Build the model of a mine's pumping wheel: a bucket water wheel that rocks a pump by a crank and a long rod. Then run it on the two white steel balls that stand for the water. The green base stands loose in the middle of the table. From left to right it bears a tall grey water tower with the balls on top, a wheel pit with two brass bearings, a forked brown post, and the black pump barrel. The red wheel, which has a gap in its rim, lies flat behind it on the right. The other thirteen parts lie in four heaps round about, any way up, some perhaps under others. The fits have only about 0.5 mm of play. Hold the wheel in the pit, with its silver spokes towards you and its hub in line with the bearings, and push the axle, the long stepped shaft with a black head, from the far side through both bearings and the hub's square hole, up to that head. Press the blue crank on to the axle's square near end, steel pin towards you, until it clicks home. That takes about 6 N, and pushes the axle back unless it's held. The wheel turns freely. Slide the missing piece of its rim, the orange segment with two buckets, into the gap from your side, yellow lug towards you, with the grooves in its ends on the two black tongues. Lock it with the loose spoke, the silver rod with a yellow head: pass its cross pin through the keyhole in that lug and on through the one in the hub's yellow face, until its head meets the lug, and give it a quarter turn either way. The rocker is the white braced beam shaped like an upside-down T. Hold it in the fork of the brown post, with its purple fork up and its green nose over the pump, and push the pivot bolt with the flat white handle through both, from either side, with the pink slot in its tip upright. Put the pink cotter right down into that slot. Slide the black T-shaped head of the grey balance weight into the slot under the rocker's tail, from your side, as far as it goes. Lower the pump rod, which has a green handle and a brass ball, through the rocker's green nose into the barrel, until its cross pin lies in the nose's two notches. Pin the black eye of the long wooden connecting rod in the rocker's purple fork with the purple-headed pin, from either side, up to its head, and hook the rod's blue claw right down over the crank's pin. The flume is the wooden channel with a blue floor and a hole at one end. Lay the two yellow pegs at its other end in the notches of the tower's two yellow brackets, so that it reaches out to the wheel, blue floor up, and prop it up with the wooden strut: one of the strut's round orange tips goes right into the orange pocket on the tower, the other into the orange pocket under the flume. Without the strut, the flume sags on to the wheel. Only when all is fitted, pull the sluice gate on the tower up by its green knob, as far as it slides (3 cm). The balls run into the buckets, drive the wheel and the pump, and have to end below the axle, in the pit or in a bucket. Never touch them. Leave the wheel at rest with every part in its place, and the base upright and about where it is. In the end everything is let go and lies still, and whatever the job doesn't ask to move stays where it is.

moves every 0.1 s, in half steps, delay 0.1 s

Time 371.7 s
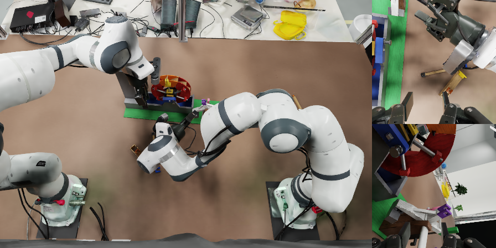C563 R513729378555528579537408507047e569639325 L460704374513596477497478403048e380604299

R591452500491500521500 L440562446528530512500
R594452500490502522500 L438564445527532510500
R590456497488502521500 L439560450525530509500
R597450502490504522500 L440562449524530507500
R602448502489504524500 L440560449521530504500
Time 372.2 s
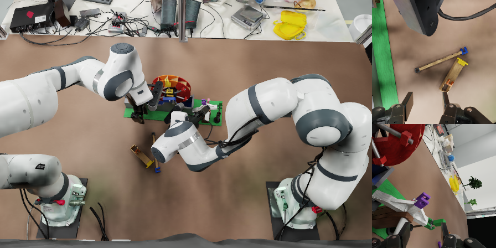C563 R525721379552542575550414513047e586622323 L456715363504599486478487403048e380605287

R607448501488504526500 L442562447519532503500
R613448503486506524500 L444562446519530500500
R618448503485506523500 L448562449517528499500
R618448503485506523500 L448560449517528497500
R590458502491502518500 L452542468514518497500
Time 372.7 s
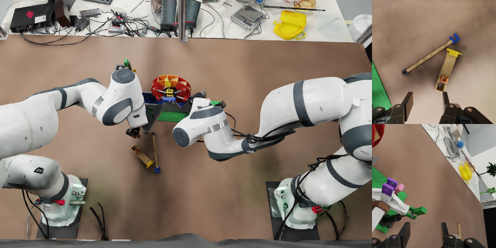C563 R541715380547558566565426519047e605608309 L452727351499600493458493409048e378606279

R592464503491502518500 L454536475512516496500
R595472501487504520500 L456532480512514496500
R604476502483508522500 L458536477511516495500
R613474507483508525500 L459526485509510497500
R614476506482510527500 L460516495509506497500
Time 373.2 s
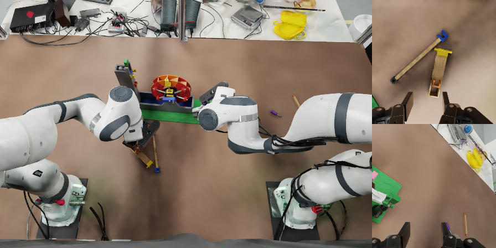C563 R556711381541570558575438522047e619604291 L450735344499600496447496415048e377606276

R612480502482508527500 L465504506509500497500
R610488501482510527500 L468500512508498496500
R606496498482510527500 L468498512508498496500
R601502495480510527500 L468498512507498497500
R598512493480508527500 L470496513508498498500
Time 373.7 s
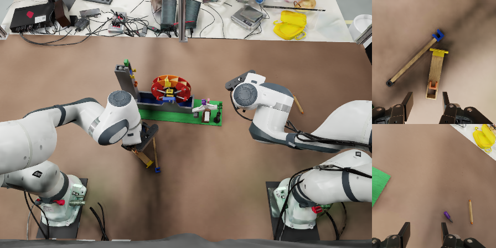C563 R576709384533583545586453522047e632605278 L449737342500600496445496417048e376607275

R595518493480508527500 L478492515508498498500
R594522492480508527500 L488488514508498498500
R564516490484506521500 L498488511506498499500
R562518490485506519500 L503492507
R563524491482506519500 L506496502
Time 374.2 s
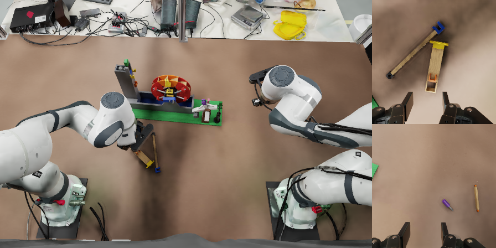C563 R593713385524592532593469520047e640607273 L445736344501600500446500416048e375608269

R575532495481508521500 L505502496
R564524497485506519500 L505504496
R566528498485508519500 L505504496
R565534495483508518500 L504504498
R574542496480510520500 L504502498
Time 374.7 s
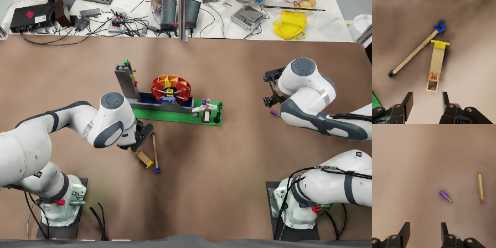C563 R606719386516597521597481516047e644607274 L445736345500600501446501416048e375609268

R557534497485506516500 L505502496
R557540501485506516500 L505502496
R548544503484506513500 L507502497
R547548505483506511500 L507502497
R546546506485506509500 L507502497
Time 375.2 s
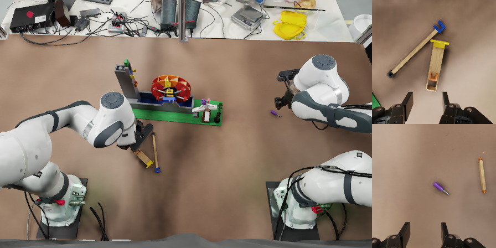C563 R617725385507599511599492512047e646607275 L445736344500600501446501416048e375609268

R533536508488504507500 L506502499
R528530509489502505500 L504502498
R524524511489502505500
R524520511491502503500
R523518513491502503500
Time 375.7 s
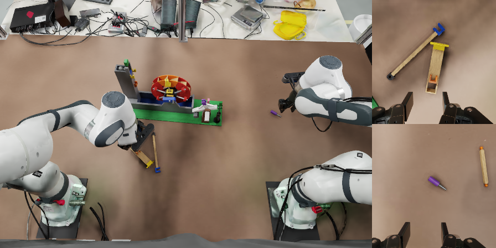C563 R622730385503600505600497509047e646606280 L446736344501600499446499416048e375608270

R523518513491502503500
R521518512492500504500
R521520512493500503500
R518518512493500503500
R514514512
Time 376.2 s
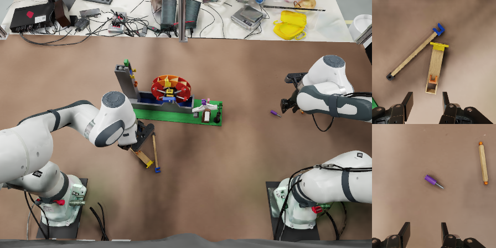C563 R625733385500600502600499507047e645605283 L446736344501600499446499416048e375608270

R509510511 Le503504488
R508506510 Le503504488
R506506509
R504504508
R504504505
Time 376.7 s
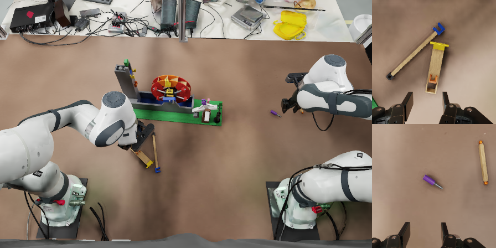C563 R627734386500600501600500507047e645605285 L446736344500600499446499416048e376608270

R501502503
L499496502
L496496502
R497498498 L496496502
R497498498 L496496502
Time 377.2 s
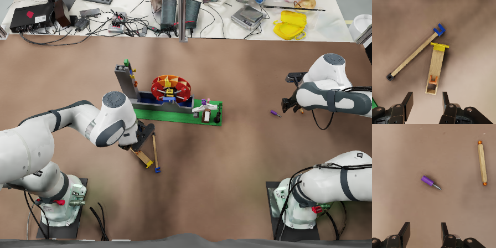C563 R627734387500600500600500508047e644604287 L446736344501600499446499416048e376608270

R497498498 L496496502
R498498496 L496498502
R499498497
hold
hold
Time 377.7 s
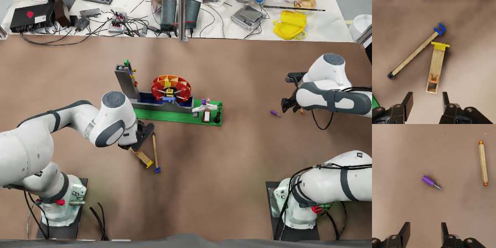C563 R627734387500600500600500508047e644604287 L446736344500600500446500416048e376609268

hold
R499498497
R499498497
R499498497
R499498497
R499498497
R499498497
R499498497
R499498497
R499498497
R496502502500516500500 L507504500500484500500
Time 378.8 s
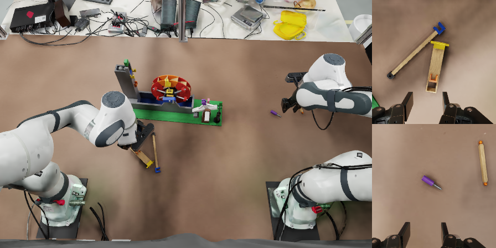C563 R627734387500600500600500508047e644604287 L445736344500600499446500416048e376609268

R496506507499532497500 L511508502500468500500
R495510511499546497500 L515510503500452500500
R495514518499554494500 L520510506501446498500
R497518522499556494500 L526508508501442498500
R501522527497558493500 L529506510501442498500
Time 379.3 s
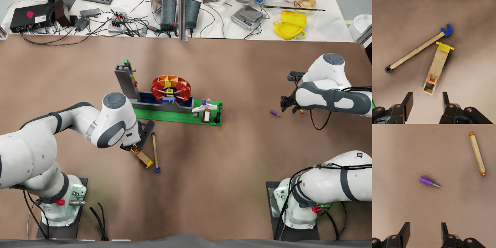C563 R626734387499600500599501487047e643604287 L445738344500600499464499407048e378609268

R505528532498558492500 L532506509501442498500
R507532536498558492500 L535506509501442498500
R509534537499558490500 L535508509499440497500
R507536536498558492500 L536508507499440497500
R507534536498558492500 L536508507499440497500
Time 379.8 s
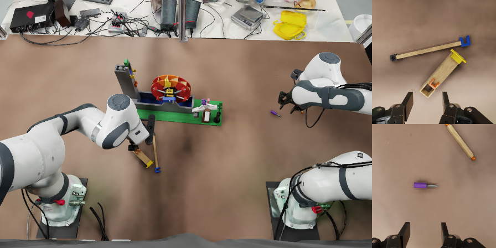C563 R624735389500600499589499454047e640604291 L448740345499600500499500400048e383610268

R506534538498558492500 L539508506499442494500
R506534538499558490500 L539506506499442494500
R505534537499558490500 L539506506499442494500
R505536537501558491500 L539506506499442494500
R503536535500558493500 L539504506499442494500e519496529
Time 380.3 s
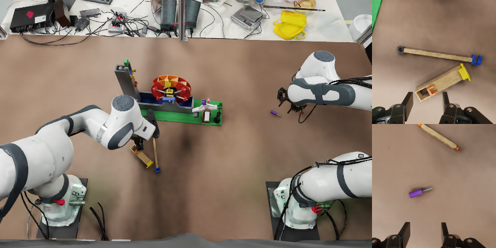C563 R624738392503600498567497426047e637603297 L450743346499600500534501406048e387612268

R503536535500558493500 L539504506501440496500e518496527
R503536535500558493500 L542504506499440494500
R503538535501558491500 L543504504499442494500
R503538535501558491500 L544504505499442494500
R501540534501558491500 L544502505499442494500
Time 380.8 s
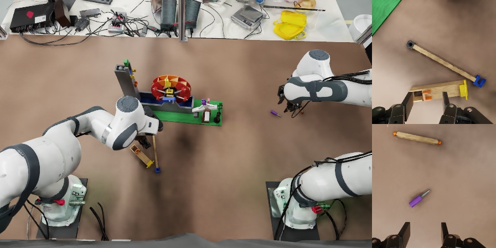C563 R624740395504600497537496407047e634603302 L453745347498600501565502424048e392613269

R501538534501558491500 L543500507499442494500
R501540534503558492500 L542500506501442496500
R500540536502556494500 L541498508501440496500
R501540534502556494500 L539498509502440497500
R501540534502558494500 L536496511504442498500
